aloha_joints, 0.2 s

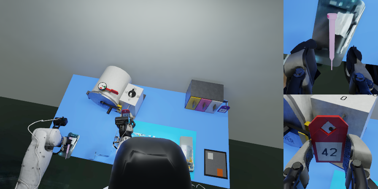R joints -64 -96 31 -76 -81 52 10, 497 107 136, 99 11 -12, 11 -99 1, 44. L joints 90 -41 -97 -106 39 7 -86, 341 440 63, 18 0 -98, 1 -100 0, 40. Camera 64 4 1167, 48 2 -87, 5 -100 1
[1.574, -0.718, -1.685, -1.845, 0.683, 0.129, -1.501, 0.33, -1.126, -1.683, 0.544, -1.322, -1.420, 0.912, 0.167, 0.37]

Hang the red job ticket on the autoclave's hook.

[1.574, -0.718, -1.685, -1.845, 0.683, 0.129, -1.501, 0.33, -1.164, -1.720, 0.625, -1.284, -1.456, 0.857, 0.133, 0.31]
